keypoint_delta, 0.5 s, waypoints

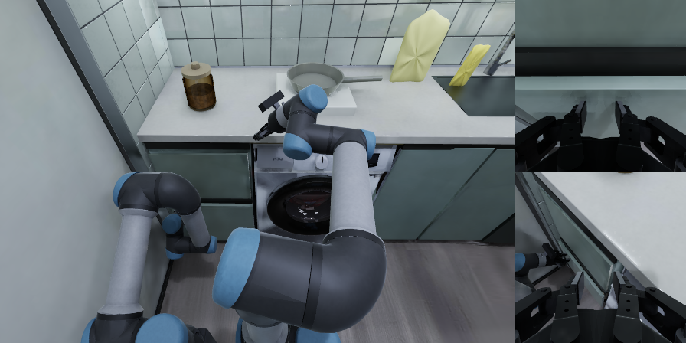R 0 579 728, -50 75 44, 65 -1 76, 35. L -380 1141 785, 2 70 71, 100 1 -4, 35. Camera 1496, -2 73 68, 100 2 0

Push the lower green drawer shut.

R500493503497499498503499505 L500503509505496503496496503
